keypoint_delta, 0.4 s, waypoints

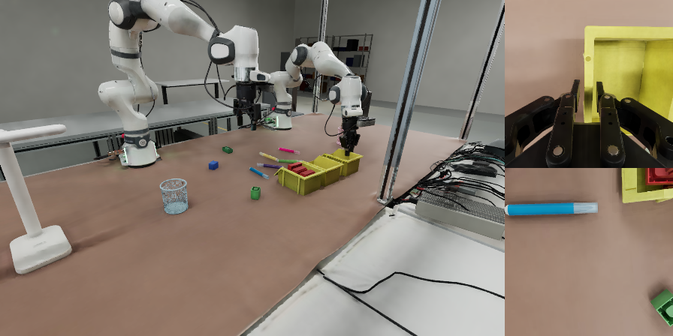R -22 262 999, 0 100 0, 61 0 -80, 85. L 465 432 1186, 4 99 -16, -79 -7 -61, 20. Camera 505, 0 40 92, 100 0 0

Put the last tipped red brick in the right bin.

R502499499502500495499500504 L501478498467498479529503528
